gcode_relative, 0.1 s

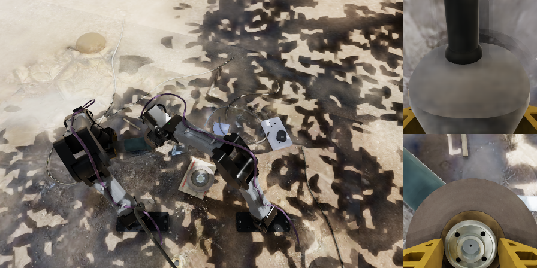R 336 189 98, 35 43 -83, 78 -62 0, 41. L 306 389 31, 3 -20 -98, 98 18 -1, 62. Camera -104 -17 926, 47 2 -88, 0 -100 -2

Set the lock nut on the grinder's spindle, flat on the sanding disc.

T1 G91 G1 X0.2 Y-0.1 Z-0.4 A-2.1 B1.7 C0.0 S25.8
T2 G91 G1 X-0.6 Y0.0 Z0.0 A0.0 B0.0 C0.0 S52.5
